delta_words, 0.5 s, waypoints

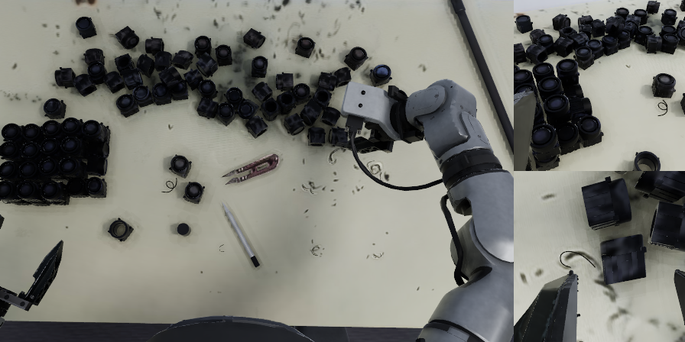R 155 672 234, -49 86 11, 25 2 97, 47. L -285 544 53, 35 26 90, 93 -1 -36, 80. Camera 731, 0 97 24, 100 0 0

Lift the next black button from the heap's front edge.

R left 11 down 43 away 2 tipaway 0 open 1 L right 0
